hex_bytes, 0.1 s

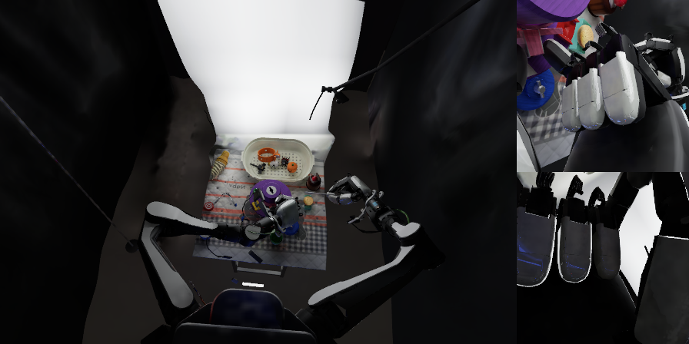R 292 1053 536, -97 13 20, -22 -24 -95, 13, tips 36 90 69, 38 51 74, 22 74 7, 37 72 -7, 50 71 -23. L 85 1074 486, -7 90 43, 91 -12 39, 13, tips 25 -90 76, 25 -49 77, 19 -76 9, 34 -74 0, 49 -77 -18. Camera 1162, 1 86 52, 100 -1 0

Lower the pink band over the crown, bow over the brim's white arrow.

800800800800800800FFF8008008008008008008008008008008008008008008007F37F679981C7EC7E5A717FE7EB8067FF810806800800800800800800800800800
